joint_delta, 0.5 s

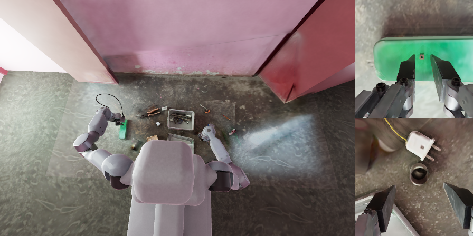R joints -69 57 6 99 107 -34 74, 282 -250 70, 0 0 -100, -50 -87 0, 59. L joints 28 -35 34 -49 7 -12 55, 401 505 61, 0 -14 -99, -100 -4 1, 18. Camera 40 -36 1433, 30 2 -95, 4 -100 -1

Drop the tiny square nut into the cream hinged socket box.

R500500500500500500500499 L499483504529506488491501
